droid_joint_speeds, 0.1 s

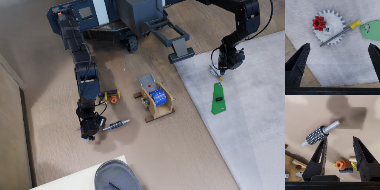R joints -13 93 -58 -17 25 36, 302 -356 77, -2 21 -98, -66 -74 -14, 43. L joints 3 89 -43 -22 16 -57, 253 394 122, -8 32 -95, 82 -51 -24, 92. Camera 806 -337 1129, -47 20 -86, 39 92 0

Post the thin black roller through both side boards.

[-0.24, 0.28, -0.19, -0.06, 0.77, 1.24, 0.54, 0.00, 0.00, 0.00, 0.00, 0.00, 0.00, 0.00]
